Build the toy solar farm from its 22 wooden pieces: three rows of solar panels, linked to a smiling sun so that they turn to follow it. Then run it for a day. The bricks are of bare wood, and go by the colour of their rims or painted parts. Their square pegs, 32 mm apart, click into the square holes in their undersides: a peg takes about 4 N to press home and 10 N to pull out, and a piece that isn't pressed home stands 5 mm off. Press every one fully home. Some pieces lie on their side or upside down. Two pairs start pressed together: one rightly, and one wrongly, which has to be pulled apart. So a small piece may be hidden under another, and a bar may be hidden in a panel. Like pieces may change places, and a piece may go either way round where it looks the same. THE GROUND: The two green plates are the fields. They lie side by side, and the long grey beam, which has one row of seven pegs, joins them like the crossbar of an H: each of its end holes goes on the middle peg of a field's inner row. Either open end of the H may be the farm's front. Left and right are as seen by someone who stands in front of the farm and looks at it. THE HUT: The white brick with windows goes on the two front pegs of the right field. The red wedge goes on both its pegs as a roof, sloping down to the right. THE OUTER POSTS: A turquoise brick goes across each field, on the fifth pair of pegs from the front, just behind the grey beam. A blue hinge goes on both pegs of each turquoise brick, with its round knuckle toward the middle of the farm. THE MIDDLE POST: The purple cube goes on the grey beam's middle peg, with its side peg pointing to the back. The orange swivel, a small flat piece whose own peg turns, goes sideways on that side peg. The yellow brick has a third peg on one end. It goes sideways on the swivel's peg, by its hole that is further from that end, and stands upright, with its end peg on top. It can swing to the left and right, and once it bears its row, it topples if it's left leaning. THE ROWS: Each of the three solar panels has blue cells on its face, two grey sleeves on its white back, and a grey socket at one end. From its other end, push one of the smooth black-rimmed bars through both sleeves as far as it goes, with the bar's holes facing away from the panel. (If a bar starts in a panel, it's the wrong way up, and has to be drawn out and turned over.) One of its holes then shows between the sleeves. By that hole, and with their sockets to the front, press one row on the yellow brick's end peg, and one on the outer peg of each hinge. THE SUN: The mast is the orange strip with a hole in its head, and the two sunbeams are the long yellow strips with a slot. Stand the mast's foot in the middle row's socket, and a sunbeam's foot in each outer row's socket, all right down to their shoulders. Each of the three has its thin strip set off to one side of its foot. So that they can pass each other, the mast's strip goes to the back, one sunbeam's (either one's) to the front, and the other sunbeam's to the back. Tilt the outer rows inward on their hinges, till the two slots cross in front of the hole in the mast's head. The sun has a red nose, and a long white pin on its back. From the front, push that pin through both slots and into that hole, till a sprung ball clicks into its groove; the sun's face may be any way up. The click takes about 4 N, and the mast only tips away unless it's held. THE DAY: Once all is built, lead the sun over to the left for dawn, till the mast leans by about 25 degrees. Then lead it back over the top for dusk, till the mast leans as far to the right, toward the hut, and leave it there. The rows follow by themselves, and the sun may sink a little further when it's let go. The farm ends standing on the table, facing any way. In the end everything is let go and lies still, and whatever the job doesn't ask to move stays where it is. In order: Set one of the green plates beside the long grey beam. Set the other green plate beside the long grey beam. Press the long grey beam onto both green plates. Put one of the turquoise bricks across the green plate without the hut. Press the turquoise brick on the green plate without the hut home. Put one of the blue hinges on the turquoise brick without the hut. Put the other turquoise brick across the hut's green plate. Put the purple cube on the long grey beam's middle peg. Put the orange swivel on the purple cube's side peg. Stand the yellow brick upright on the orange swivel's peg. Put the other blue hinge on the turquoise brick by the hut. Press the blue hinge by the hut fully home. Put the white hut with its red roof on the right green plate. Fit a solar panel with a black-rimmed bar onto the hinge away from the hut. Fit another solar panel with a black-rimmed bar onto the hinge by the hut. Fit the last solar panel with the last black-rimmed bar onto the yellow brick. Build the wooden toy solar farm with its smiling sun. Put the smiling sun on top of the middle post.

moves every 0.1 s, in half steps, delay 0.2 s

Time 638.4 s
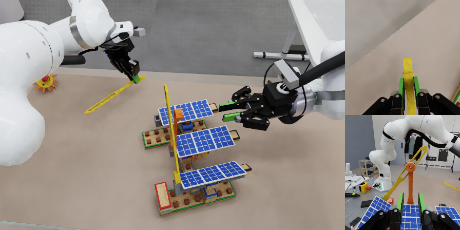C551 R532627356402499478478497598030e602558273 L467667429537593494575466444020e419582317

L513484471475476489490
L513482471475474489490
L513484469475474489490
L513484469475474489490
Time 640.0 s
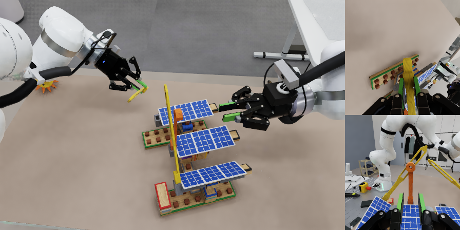C551 R532627356402499478478497598030e602558273 L477655406575562480563439548020e410570308

L513482471477472488490
L513482471477474488490
L513484471475474489490
L513486473475472489490
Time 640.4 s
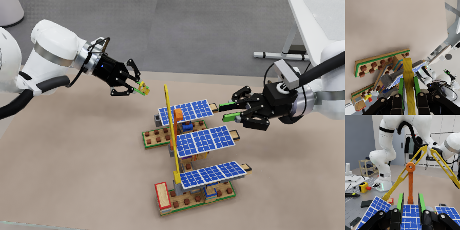C551 R532627356402499478478497598030e602558273 L480651400584553485547446570020e407565303

L513484471477472490490
L513484471477472490490
L511482471477474488490
L511484471477474488490
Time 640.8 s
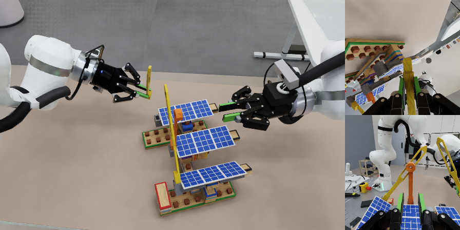C551 R532627356402499478478497598030e602558273 L482648394589544494527458587020e405561296

L511486471475472491490
L513484471475472491490
L513484471477474490490
L511486473477474488490
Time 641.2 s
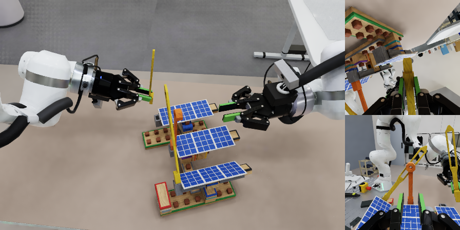C551 R532627356402499478478497598030e602558273 L484645389593537505505475597020e402557288

L511488473477472490490
L511490473481476492490
L508492479487484495490
L505500489491492495490
